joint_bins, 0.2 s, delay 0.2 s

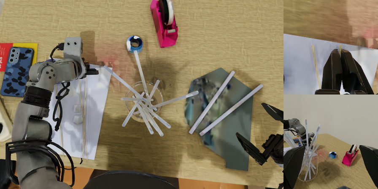R joints 36 -75 -25 -9 87 -34 68, 212 -226 270, 57 81 10, 81 -58 8, 78. L joints -58 48 -24 33 -89 62 30, 364 202 22, 42 -10 -90, 12 -98 17, 2. Camera 149 19 701, 20 -1 -98, 12 -99 4

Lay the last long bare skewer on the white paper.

128 128 128 128 128 128 128 245 130 127 128 127 128 126 128 0
